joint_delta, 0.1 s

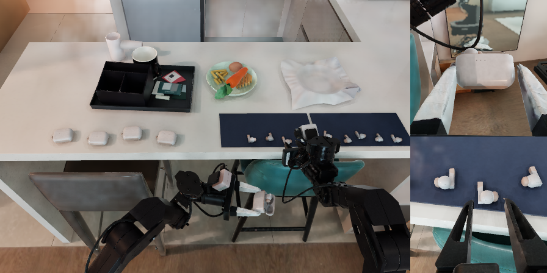R joints 7 126 -68 -30 4 -2, 546 -256 34, 89 18 -42, 20 -98 0, 33. L joints -38 152 -83 -82 -59 -16, 341 -129 52, -16 -98 9, -99 17 2, 59. Camera 1 2 749, 62 1 -79, 4 -100 1

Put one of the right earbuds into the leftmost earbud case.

R499509489500499500501 L500500500500500500460
